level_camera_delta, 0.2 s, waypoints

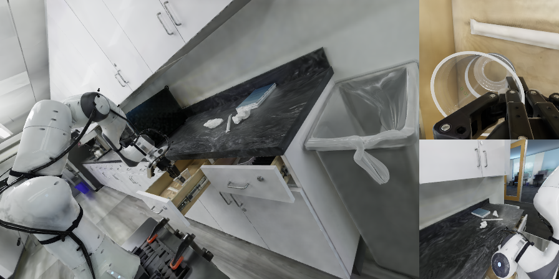R -445 435 951, 39 84 -38, -60 54 59, 8. Camera 324, -19 31 93, 85 53 0

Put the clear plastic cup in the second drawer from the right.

R499500500500499500532
